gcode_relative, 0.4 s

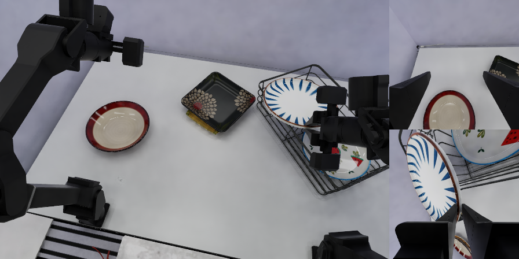R 274 -210 189, 55 27 -79, -80 -9 -59, 5. L 353 304 283, 76 0 -64, -1 -100 -1, 86. Camera -126 7 709, 54 10 -84, 19 -98 1

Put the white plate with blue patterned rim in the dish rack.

T1 G91 G1 X-35.2 Y-84.4 Z26.9 A-0.6 B0.7 C-23.3 S0.0
